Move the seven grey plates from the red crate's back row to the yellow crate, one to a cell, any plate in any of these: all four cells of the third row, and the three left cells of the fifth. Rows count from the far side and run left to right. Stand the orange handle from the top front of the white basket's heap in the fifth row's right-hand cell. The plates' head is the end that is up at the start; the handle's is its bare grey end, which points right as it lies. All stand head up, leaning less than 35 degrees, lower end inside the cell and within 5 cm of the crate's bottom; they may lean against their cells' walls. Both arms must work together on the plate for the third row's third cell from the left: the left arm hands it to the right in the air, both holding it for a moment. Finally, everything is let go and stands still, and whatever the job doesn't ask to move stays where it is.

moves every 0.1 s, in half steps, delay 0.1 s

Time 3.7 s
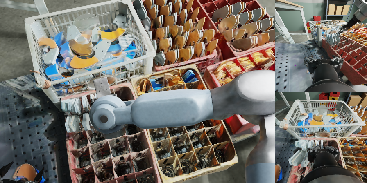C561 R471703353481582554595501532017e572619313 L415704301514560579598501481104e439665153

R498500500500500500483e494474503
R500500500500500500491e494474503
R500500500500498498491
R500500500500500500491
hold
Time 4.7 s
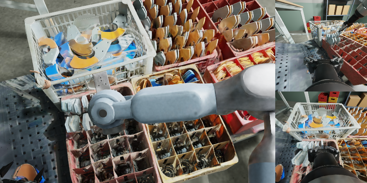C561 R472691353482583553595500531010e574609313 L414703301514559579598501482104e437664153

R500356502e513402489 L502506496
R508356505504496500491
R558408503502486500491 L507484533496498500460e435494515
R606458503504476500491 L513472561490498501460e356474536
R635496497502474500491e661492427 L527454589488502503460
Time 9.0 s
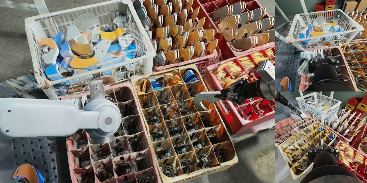C561 R574699353449582528546499589010e636589257 L465702355483583554598509517018e404591291

R502544498 L493518511
R500522502500500500517 L491512507
R500510500500500500517 L492508503e488512495
R500500502502500500514 L494504501500500500483e488510495
R500502500500500500505 L496502500500500498483
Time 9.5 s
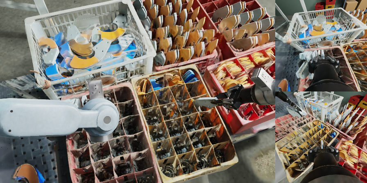C561 R574704353449582527546499589025e635590261 L464705357483583553598509517011e404593292

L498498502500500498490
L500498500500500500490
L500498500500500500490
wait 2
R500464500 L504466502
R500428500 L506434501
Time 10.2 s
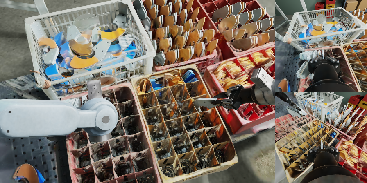C561 R574700353450582527546500589025e635589259 L464701357483583553598509517012e402590289

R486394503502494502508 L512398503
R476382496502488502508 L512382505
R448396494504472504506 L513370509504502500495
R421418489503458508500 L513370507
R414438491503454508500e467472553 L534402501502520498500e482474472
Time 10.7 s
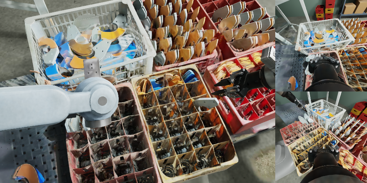C561 R563677351442580516527500596033e635584256 L466674357483583553598510516000e400581285

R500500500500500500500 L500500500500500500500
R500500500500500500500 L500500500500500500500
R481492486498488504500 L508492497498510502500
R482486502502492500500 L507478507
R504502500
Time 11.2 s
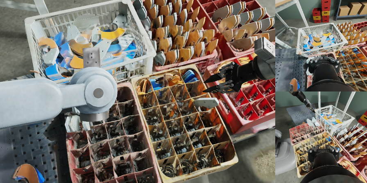C561 R558673350439578511518500598033e632582261 L469669358487583555599509510000e398579282

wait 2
L495536486500494498517
L490572473501490494517
L486602457497490492514
L484608452499488490500
L487586461499490494500
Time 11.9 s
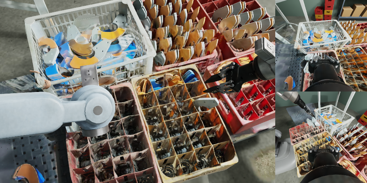C561 R558673350439579511518500598033e632582261 L466687351487582555598502520017e397586284

L491560469496494496500
L497526490
L499510494
hold
hold
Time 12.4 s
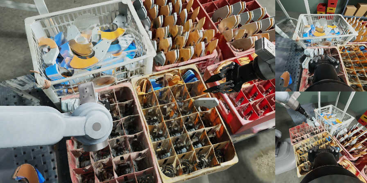C561 R558673350439579511518500598033e632582261 L466693349488583554598501521017e397590286

L499514510499504506500
L496526522497508512500
L494534528497510514500
L491534531499508512500
L492532523497504508500
L492528517
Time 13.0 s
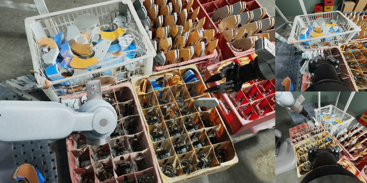C561 R558673350439579511518500598033e632582261 L465700355484583554598510514017e401592289

L494524518
L497526516
L497522514
L495520512
L493514509
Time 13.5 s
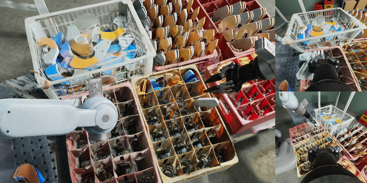C561 R558673350439579511518500598033e632582261 L464705358484583554598510514017e402594291

L494510505
L496504502500500500484
L498502500500500500484
L498500500500500500490
L500500500500500500490
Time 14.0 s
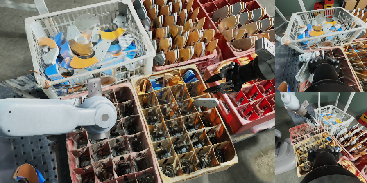C561 R558673350439579511518500598033e632582261 L463706359484583554598510514012e402595291

L500502500500500500490
hold
R476488498500488502500 L504464500
R452474494501476506500 L508428501
R430460496503466506500 L514386505
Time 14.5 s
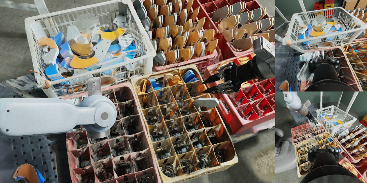C561 R553671349437577506509500600033e629580265 L464700358483583553598510514012e401591289

R422456493501458508500 L514366505
R422456495501460508500 L519356508
R434462500501466506500 L521356508504504498490
R454474500502478504500 L542398502502526498490
R471484506502488502500 L560440497502546496490
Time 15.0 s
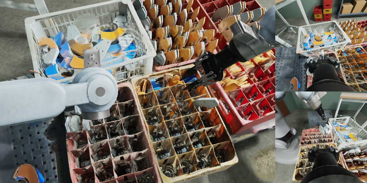C561 R535661347434573485477498597033e620576277 L470668359489583554599510506012e398579282

R490494503 L565480485498552496490
R494496503 L564492483498552496490
L564498483498552496490e477524490
L564500483498550496490e482520494
L565500485498550496490
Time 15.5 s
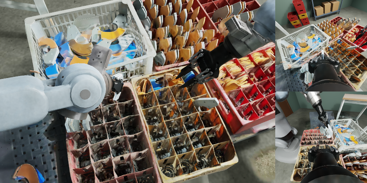C561 R534660347434573484474498597033e617575279 L493667354522584550588506452012e393580278

L563498487498550498490
L561498489498550496490e508492503
L563498489498550496490e520468504
L557500491498550498490
L559500493498550498490
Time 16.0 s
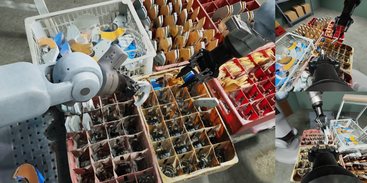C561 R534660347434573484474498597033e617575279 L510667348544584533557502418012e396579280

L555500495498546498490e542474522
L553500494498544498490e550468524
L534498503500530498490
L519498508500516498490
L514498503500510498490e532464501
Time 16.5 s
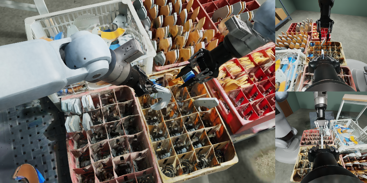C561 R534660347434573484474498597033e617575279 L523667344554583514526499403012e405573284

L514498501500508500490e538454497
L501496506
Re494492501 L499496508
Re494492501 L500498504
L502496502
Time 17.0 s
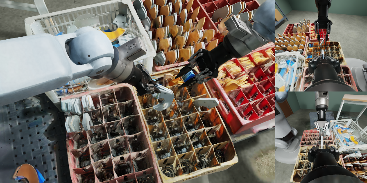C561 R533660347434573483474498597033e617575279 L524667344554583512523500403012e409569284

L502496502
L502498502
hold
hold
hold
hold
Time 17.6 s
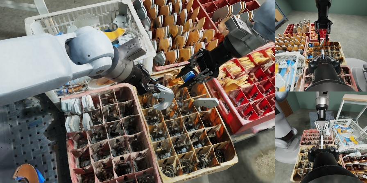C561 R534660347434573484474498597033e616575280 L524667344554583513523500403012e409569284

hold
R484516497
R471534491
R463544483
R465542483
R471534486
R475528488
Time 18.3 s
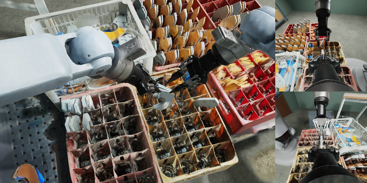C561 R526669346434573484475498597033e614576283 L524667344554583513523500403012e409569284

R483518491
R489510491
R494504496500498500466
R498502496500498500466
R498502498500498500479
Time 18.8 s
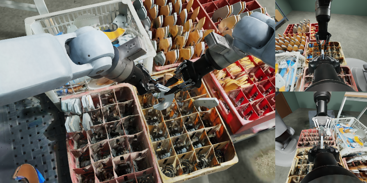C561 R524671345434573484474498597011e614576284 L524667344554583513523500403012e409569284

R498502498500498500490
R498500498500498500489
R500500498500500500489
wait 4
L500498500500500500520
L500500500500500500520
L498498500500500500516e519470492
L496500500500500500505e523462488
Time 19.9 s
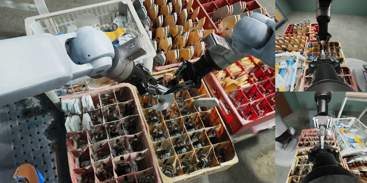C561 R524671344434573483474498596012e614576284 L525666344555582512523499403029e409567283

L466474501502500502519
L444450499500498502518
R517502508500514500490 L415462533500490504512e480466454
R535504513500528500490 L395492559499484506500e491474469
R547508510500536500490 L381512578499480510500
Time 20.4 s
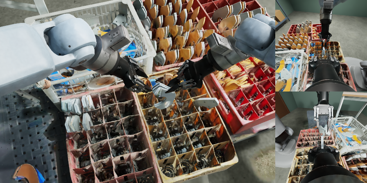C561 R528671347433573491485498599012e618577279 L509660349553584515528499404047e407560276

R548508506500538502490 L385514581497482508500
R548508504498538502490 L387514581497482506500
R548510506498538500490 L383516580497480508500e502502504
R547508508500538500490 L387520579497480508500e511502511
R548508506500538502490 L389522581499480508500
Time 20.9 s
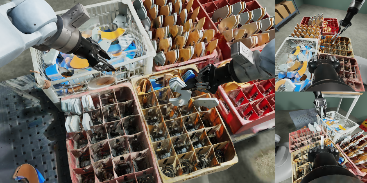C561 R542674350434573517522497598012e630581264 L481663369545587520542500409047e406562277

R544506504498536502490 L395544579497484506500
R540506505498534502490 L405564578497488506500
R526504502500522502490e523534462 L424588570498490504500
R512504497500510500490e514524477 L441600561500494502500
L460588541
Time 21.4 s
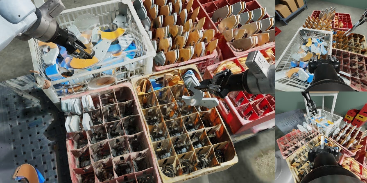C561 R552675352440573533546498589012e637588253 L460681389540588524551500414047e408572286

L474566528
L487530515
L492512503
L496502500
L496502500
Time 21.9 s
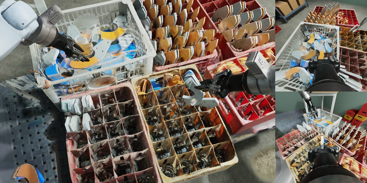C561 R551675352440573533546498589012e637589253 L457687392539589524551500414047e410580291

L496502500
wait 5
R502518502 L508526505498498502500
R504536504 L515552509
R506550503 L523558508500498500500
R506554501 L521550512
R504558498 L521538512
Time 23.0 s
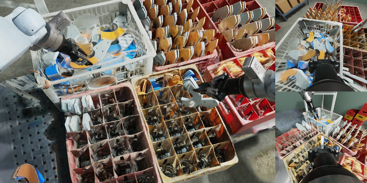C561 R551684352440573533546498589012e637590255 L460698394538589524552501415047e412584294

R504558500 L519534512
R504566500 L511518509
R506572501 L506508504
R506576499 L503500506500498498460
R506578499 L504498504500498498460
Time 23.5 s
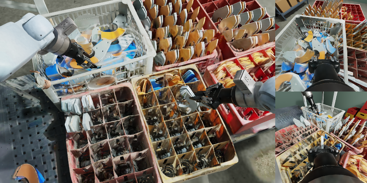C561 R551700352440573533546498589012e634592262 L462703395538589524552500415036e414588297

R504562498 L504498500500500500465
R504544500e494518518 L504500498500500500469
R502522502500502500515e499514508 L504500498498500500469
R504508502500502502515 L502500498498500500469
R502502502500500502512
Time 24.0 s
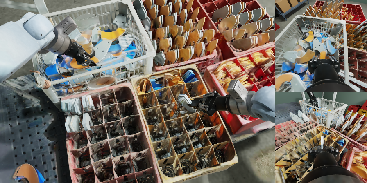C561 R551709352440573533546498589022e633594267 L462703395538589524553500415033e415588297

R504502502
hold
hold
hold
R515464493 L502464498
R527428484 L504428500
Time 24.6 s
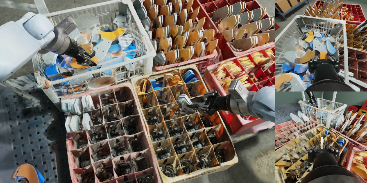C561 R553707351440573532546499589025e634596263 L462701395538590523553500415032e415586296

R522396480497508512513 L506390504
R508380475494514522513 L501370514
R486396481491520531509 L509360511508500499490
R463414487488522541500 L516362501508500497490
R459432484486522541500 L549404462511500485490
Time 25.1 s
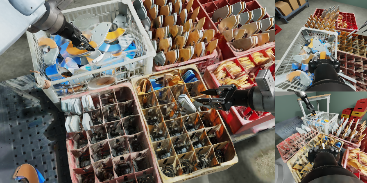C561 R552680346428559537558520579037e642603241 L467668393541588525553500415032e410573287

R459436486486524541500 L576444436518498477490
R457438486486524541500 L593486403516502475490
R457438486486524541500 L601494398516504473490
R457438484486524541500 L601500398516502473490
R455438482486524541500 L599502400516500473490
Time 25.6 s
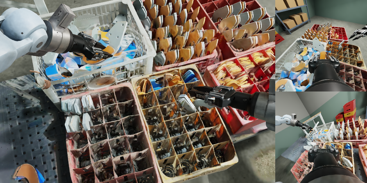C561 R542666344421537549561550561037e644612231 L488663375557573538554501416032e397570275

R461446485489520533500 L601508400516502473490
R465456487492514527500 L599516402516502473490
R477470492496508518500 L596528404514502473490e471560508
R485488491497504510500 L596534404514502473490e484568525
R494496496 L590534411514500475490
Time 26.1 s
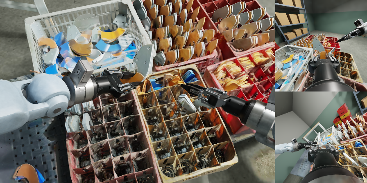C561 R535655342421523557555567550037e644618225 L516667350573547549555501416032e390581274

R496500496 L586534413512500477490
L564524437509500483490
L542518457505502490490
L517504487
L504498500
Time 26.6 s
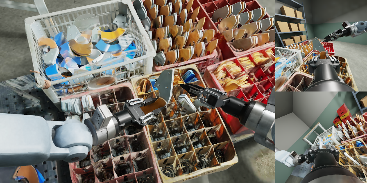C561 R534655342421523557555567549037e644619224 L528672338578537550554500416032e392590282

L499494508
L499494508
L499494508
L499494508
L497496506
L498498504
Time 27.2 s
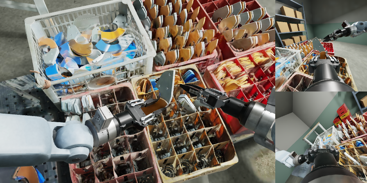C561 R534655341421523557555568549037e644617226 L528671338578536551554500416032e393590282

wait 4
R481502508506498495500
R462502517515498489500
R454508520513496489500
R454514520504496494500
R464518521
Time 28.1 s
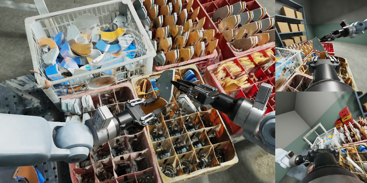C561 R526656346421522557557560555037e643606238 L527671339578536551554501416032e393590282

R472518520
R485510515
R491504509
R499500506502500500463
R500498502502500500463
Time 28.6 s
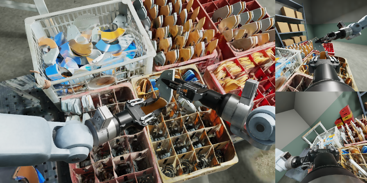C561 R522658349421523557558560555018e640597250 L527671339578536551554501416032e393590282

R502498502500500500475
R502498502500500500489
R502498502500500500489
R500498502502500500489
L500500500500500500521
R500500500 L500500500500500500521
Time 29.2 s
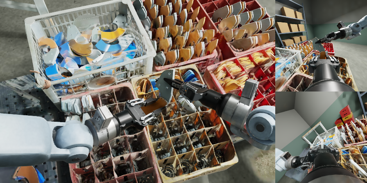C561 R522658349421523557558560555011e640597250 L527671339578536551554501416040e392590281

L498500498500500500518
L498500498500500500506
L468488477498498500500
L437476461
R523506484505494488490 L426490474490480503466
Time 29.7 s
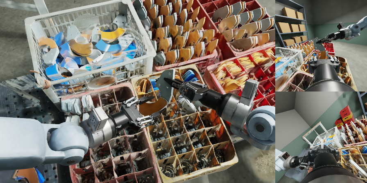C561 R522658349421523557558560556011e641600246 L520668336578536552555500417051e389589277

R547514470510486477490 L426506498479462508466
R563514465514484473490 L443516505477460508476
R569512464518482471490 L456516516479460506493e505504508
R573510466518484471490 L462522519479460508500e516504525
R573506470518484471490 L464522519479460508500
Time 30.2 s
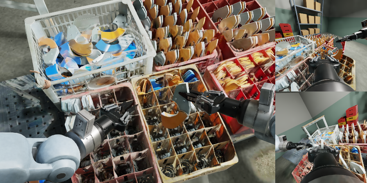C561 R538665338420538547559535572011e643617227 L501674342549553569584492447018e385587272

R577508472518484471490 L466522519479462508500
R583518473516484471490 L464520525479460506500
R590524476517484469490 L457520528479460506500
R596528480517482469490e495496467 L455522528479460508500
R581522489514486477490e500488480 L445524527481458508500
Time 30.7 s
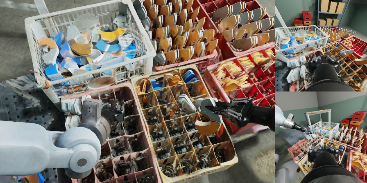C561 R560670330425553540550505587011e641629213 L486683347516571568599492485018e392587280

R569522496510492481490 L441526527481458508500
R536510499505496490490 L424536522479460508500
R512500503 L412540519481460506500
L421536509488470505500
L441528505492482503500e481522492
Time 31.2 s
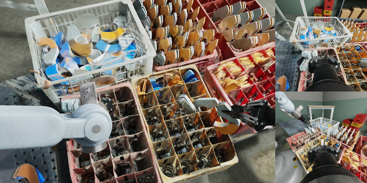C561 R569672330428557540547497588011e641628210 L465692352489582557598499520018e396588284

L468516497494490501500e487518493
L492506499
hold
hold
hold
